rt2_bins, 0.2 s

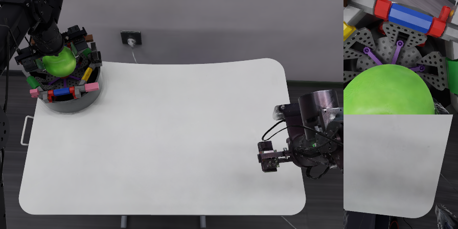R 239 -275 152, 20 4 -98, 12 -99 -2, 87. L 502 262 127, 17 9 -98, 48 -88 0, 79. Camera 19 -13 841, 42 -2 -91, 0 -100 2

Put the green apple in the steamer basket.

0 128 128 128 128 128 128 0 128 129 124 128 128 128 143
